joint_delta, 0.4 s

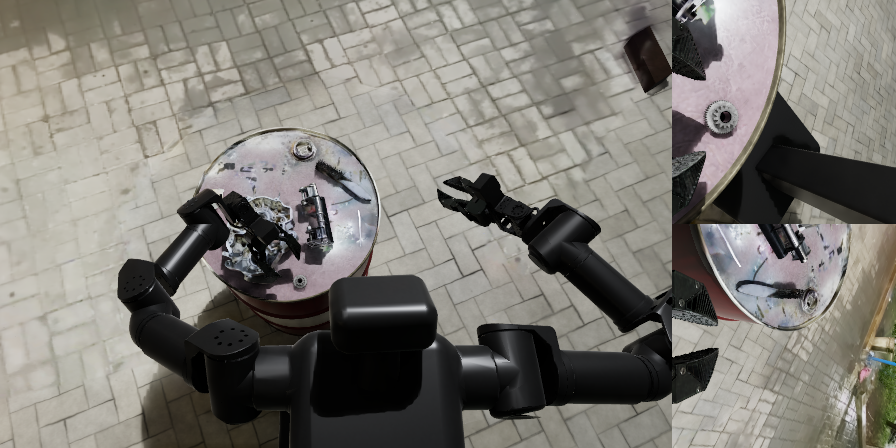R joints 2 -77 7 -129 -55 32 9, 469 -223 223, 61 52 -60, 73 -66 18, 22. L joints -43 53 -64 -79 10 -29 -85, 305 191 52, -48 -47 -74, -71 71 0, 65. Camera -19 53 1298, 34 0 -94, -1 -100 -1

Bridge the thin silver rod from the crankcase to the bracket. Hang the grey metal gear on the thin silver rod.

R488399575507402463404499 L500500500500500500500501
